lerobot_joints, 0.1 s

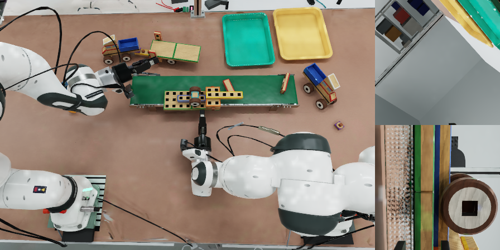R joints 89 50 -8 -113 -93 96 73, 341 -21 83, 100 -1 0, 0 -1 100, 31. L joints -2 14 -15 -141 -129 107 -61, 513 171 250, 42 -91 0, 64 29 -71, 43. Camera -22 4 1024, 31 4 -95, 1 -100 -4
{"right_j1.pos": 89.3, "right_j2.pos": 49.7, "right_j3.pos": -8.0, "right_j4.pos": -113.3, "right_j5.pos": -92.6, "right_j6.pos": 96.1, "right_j7.pos": 73.3, "right_grip.pos": 35, "left_j1.pos": -1.6, "left_j2.pos": 14.4, "left_j3.pos": -15.3, "left_j4.pos": -141.5, "left_j5.pos": -128.7, "left_j6.pos": 107.4, "left_j7.pos": -61.3, "left_grip.pos": 48}

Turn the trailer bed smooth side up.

{"right_j1.pos": 89.3, "right_j2.pos": 49.3, "right_j3.pos": -8.0, "right_j4.pos": -113.9, "right_j5.pos": -92.6, "right_j6.pos": 96.0, "right_j7.pos": 73.3, "right_grip.pos": 35, "left_j1.pos": -1.6, "left_j2.pos": 14.4, "left_j3.pos": -15.3, "left_j4.pos": -141.5, "left_j5.pos": -128.7, "left_j6.pos": 107.4, "left_j7.pos": -61.3, "left_grip.pos": 49}
